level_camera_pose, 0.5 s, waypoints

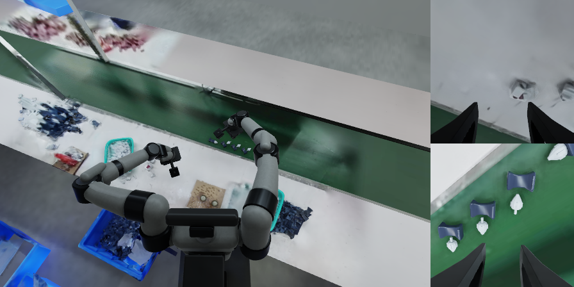R 71 1101 692, -1 100 1, -51 -1 86, 29. L -252 1097 548, -8 97 25, -94 1 -33, 42. Camera 1198, -2 86 50, 100 2 0
R518775423499600501449499586029 L437774387492597525406501467042

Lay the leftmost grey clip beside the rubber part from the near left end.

done
